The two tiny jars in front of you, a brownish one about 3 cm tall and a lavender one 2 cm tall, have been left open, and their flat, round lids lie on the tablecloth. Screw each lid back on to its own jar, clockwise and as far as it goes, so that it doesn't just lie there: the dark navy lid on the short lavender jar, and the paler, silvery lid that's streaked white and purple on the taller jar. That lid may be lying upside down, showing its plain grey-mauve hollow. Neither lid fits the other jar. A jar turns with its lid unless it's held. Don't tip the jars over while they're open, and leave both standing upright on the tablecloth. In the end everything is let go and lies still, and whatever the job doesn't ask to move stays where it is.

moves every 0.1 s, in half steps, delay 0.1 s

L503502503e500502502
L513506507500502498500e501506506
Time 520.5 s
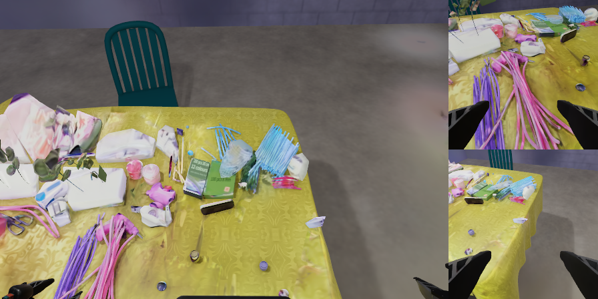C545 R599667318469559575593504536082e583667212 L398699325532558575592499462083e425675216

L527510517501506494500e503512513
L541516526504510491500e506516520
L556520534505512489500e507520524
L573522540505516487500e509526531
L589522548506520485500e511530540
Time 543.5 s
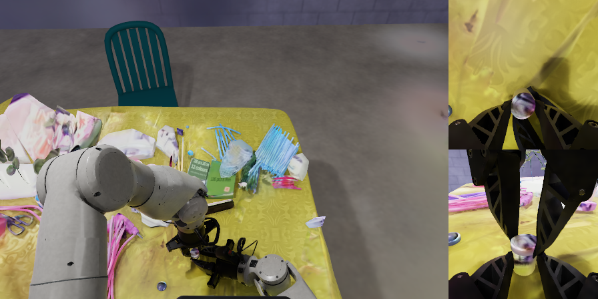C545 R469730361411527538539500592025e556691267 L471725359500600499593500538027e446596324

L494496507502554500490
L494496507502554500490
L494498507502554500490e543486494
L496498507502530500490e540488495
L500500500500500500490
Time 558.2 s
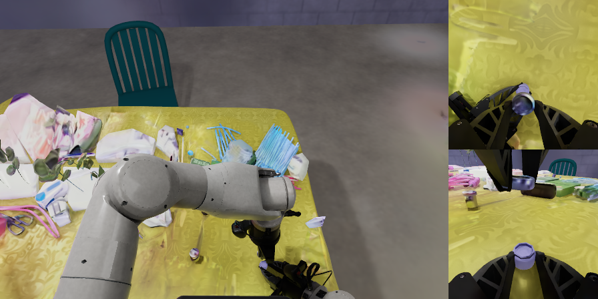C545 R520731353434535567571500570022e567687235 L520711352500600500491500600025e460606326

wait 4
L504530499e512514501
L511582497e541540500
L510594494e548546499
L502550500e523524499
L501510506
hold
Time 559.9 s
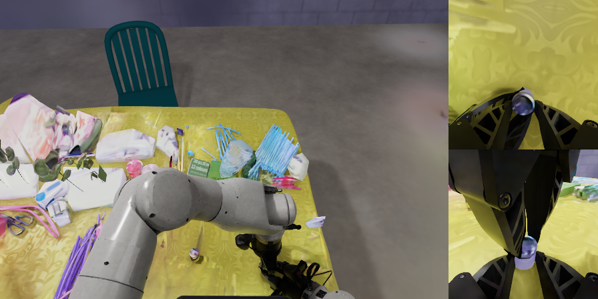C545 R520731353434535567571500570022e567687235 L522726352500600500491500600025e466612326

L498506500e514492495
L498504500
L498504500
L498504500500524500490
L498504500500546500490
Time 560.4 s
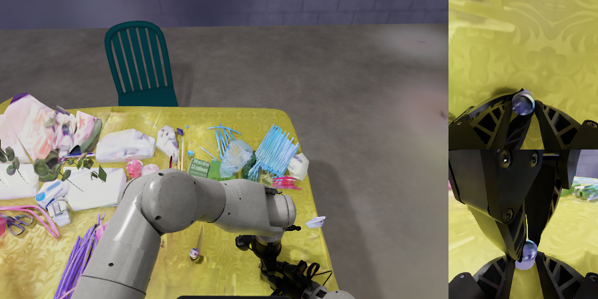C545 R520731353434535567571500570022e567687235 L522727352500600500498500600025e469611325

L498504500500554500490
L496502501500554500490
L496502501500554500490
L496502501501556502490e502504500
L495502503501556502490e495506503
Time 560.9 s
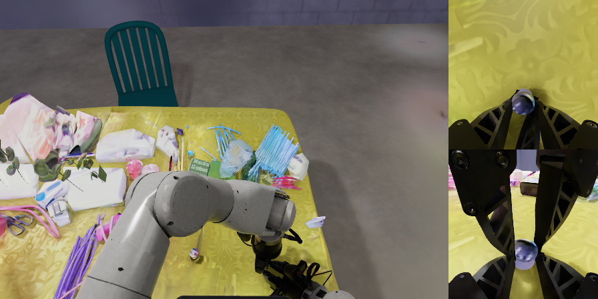C545 R520731354434535567571500570022e567687235 L522727351500600500553500585024e473609323

L497502503500552500490
L497502503500552500490
L497500505502554500490
L497500505502554500490e493504502
L497500505502554500490e488508505
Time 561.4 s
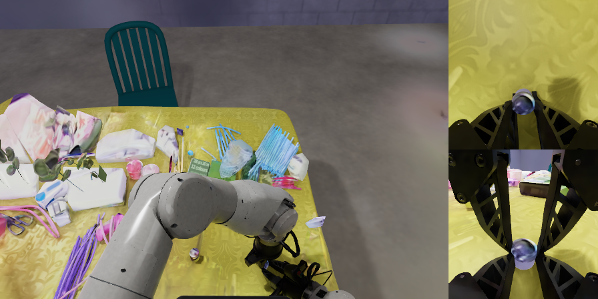C545 R520731354435535567571500570022e567687235 L522727351499600500585501553024e474609323

L497502503500552498490
R497500497 L499502506500554498490
R497500497 L499502506502554500490
R497500497 L500500500500500500490
R497500497 L500500500500500500490
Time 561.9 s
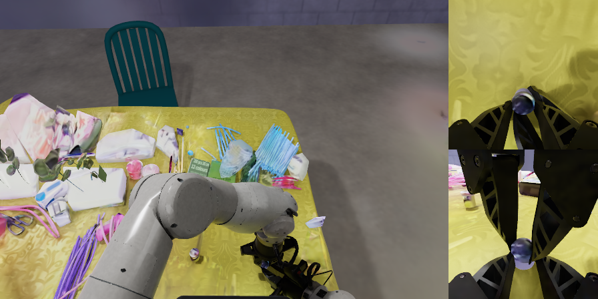C545 R520731354435535567572500570022e567687235 L522727351500600499598501520024e474609323

R495500497 L498498500500514500490
R497500497 L498498500500506500490
R497500497
L500500502500514500490
L500500502500528500490
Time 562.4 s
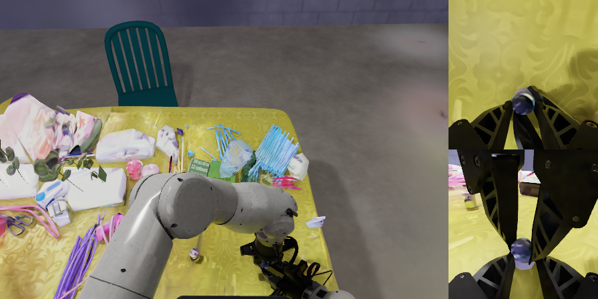C545 R520731354434535567571500570022e567687235 L522727351499600498600501508024e474609323

L501498502500530500490
L501498502500526498490e486506507
L501496502502520499490e482506508
L502492500500512498490
L503494503
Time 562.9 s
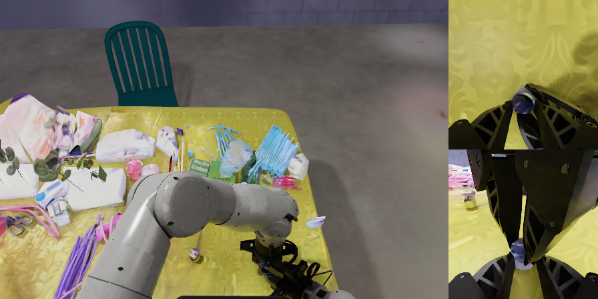C545 R520731354434535567571500570022e567687235 L521727350499600499599501489024e473610323

L503494505
L505496505
L505496503
L505496503
L505496503
L505496503
L503496503
L505494503500500498514
L505494505500500498511
L505496505500460498509
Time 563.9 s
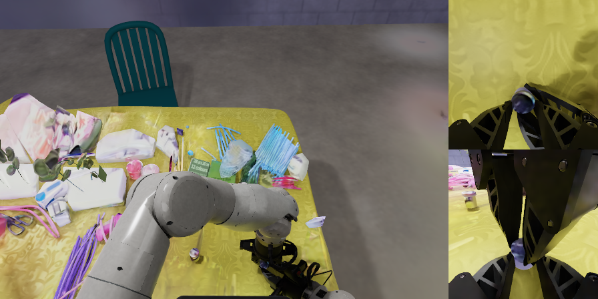C545 R520731353434535567571500570022e567687235 L522726351500600499599500488034e472610324

L498502501500420502500
L497502497500408502500
L493504494500408502500e470522513
L491506494497410503500e468526515
L495508486496410501500
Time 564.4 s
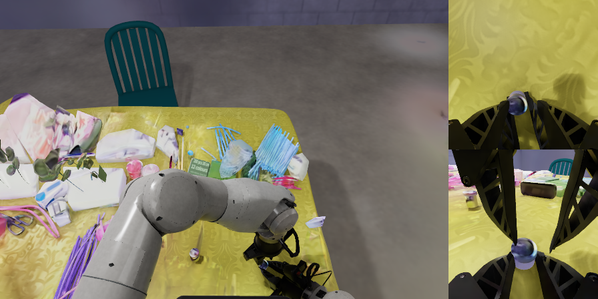C545 R520731353434535567571500570022e567687235 L523726352500600500571499571034e468613325

L496508491498448501500
L494510492498488501500
L496508491
L495506495
L495504495
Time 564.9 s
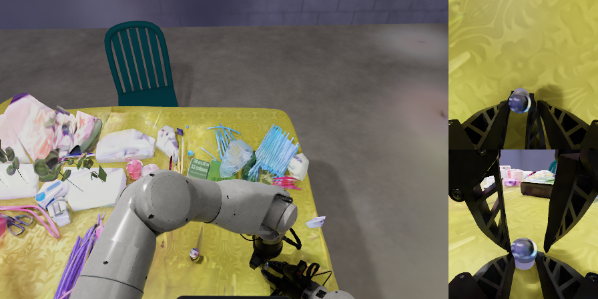C545 R520731353434535567571500570022e567687235 L522726352500600500560500580034e465615326

L495504495
L495504495
L495504495
L497504495
L499502496
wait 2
L500500500500500500466
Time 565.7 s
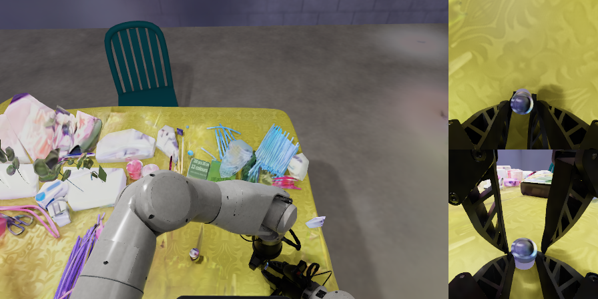C545 R520731353434535567571500570022e567687235 L522727351500600499560501580029e466615326

L500500500500500500466
L500500500500500500476
L500500500500500500476
L500500500500500500476
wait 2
L500500500500522500490
L500500500500544500490
L500500500500500500490
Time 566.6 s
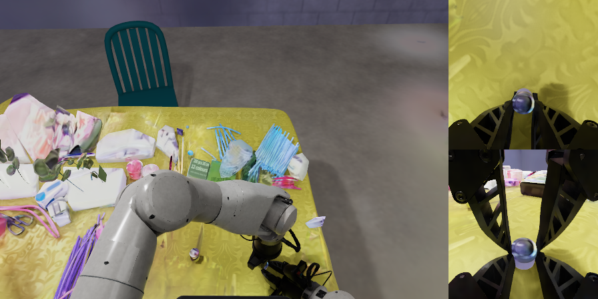C545 R520731353434535567571500570022e567687235 L522727351500600499570501571024e466615326

L500500500500500500490
L500500500500512500490
L500500500500506500490
hold
hold
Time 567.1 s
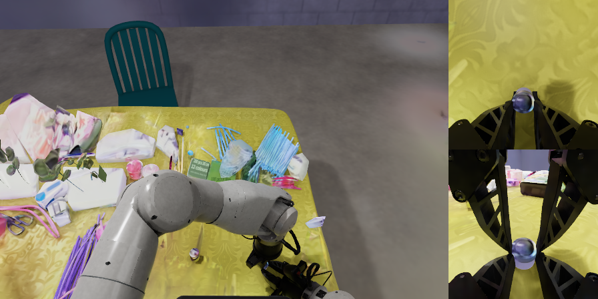C545 R520731353434535567571500570022e567687235 L522727351500600499572501570024e467614326

R500500500500500500529 L500500500500500500528
R500500500500500500529 L500500500500500500528
R500500500500500500524 L500500502500500500523
R500500500500500500505 L500500502500500500505
hold
hold
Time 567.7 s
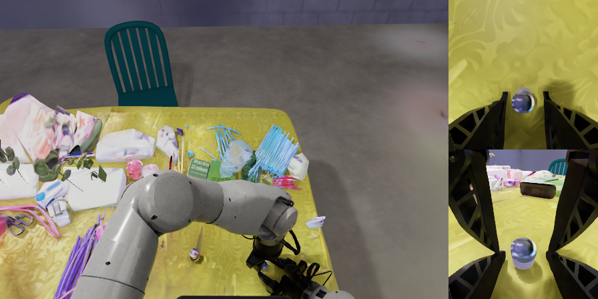C545 R520731353434535566571500570050e568686233 L522726351500600499572501570050e466612326

hold
R509480490 L500476500
R519462482 L500454500
R524450479 L502440500
R524448479 L499442498
R524448479 L500442498
R523448481 L500444500
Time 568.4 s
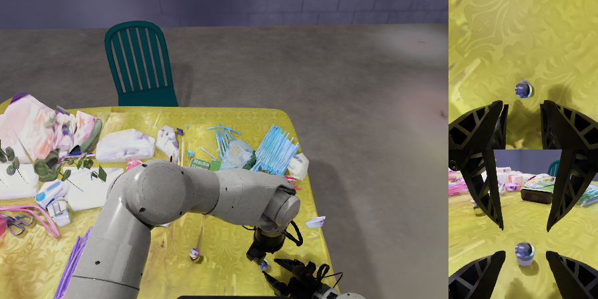C545 R525722348434536566571501570050e570684229 L522714351500600499572501569050e464606325

R515466489 L500466500
R505486497 L498490500
R500494500 L499502498
R500492502 L498500500
R500492502
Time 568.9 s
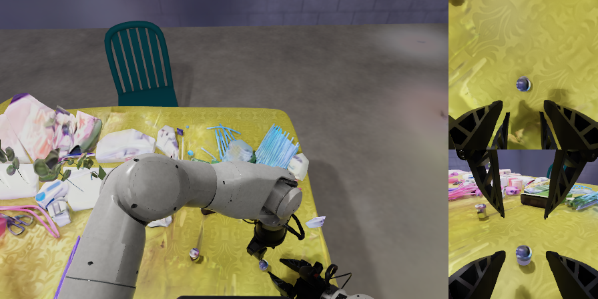C545 R527718346434536566571501570050e571682226 L522709351500600499572501569050e463602324

R500492502
R500496502
hold
hold
hold
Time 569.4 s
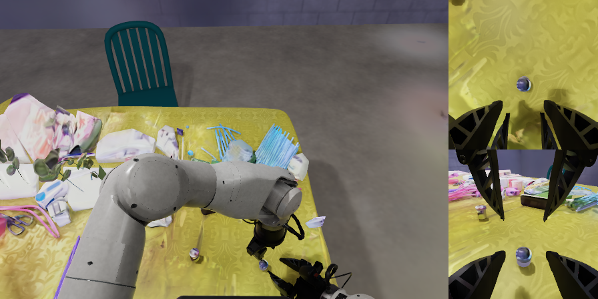C545 R527718346434535567571500570050e571682226 L522709351500600499572501570050e463602324

hold
hold
hold
hold
hold
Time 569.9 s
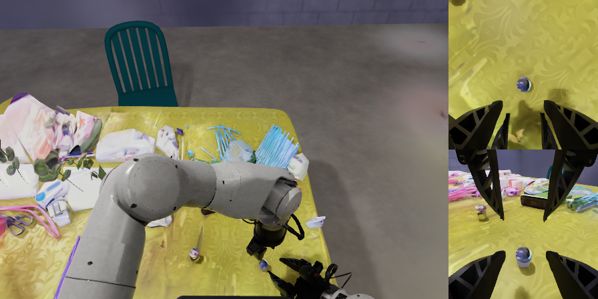C545 R527718346434535567571500570050e572682226 L522709351500600499572501570050e463602324

hold
hold
hold
hold
hold
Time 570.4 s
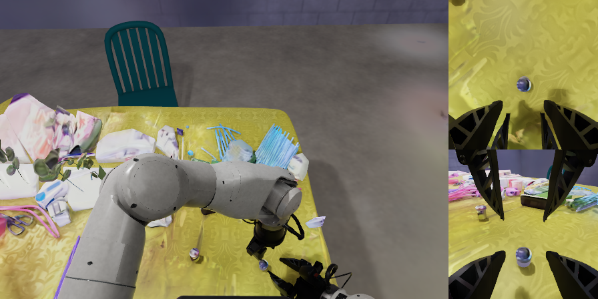C545 R527718346434535567571500570050e572682226 L522709351500600499572501570050e463602324

done
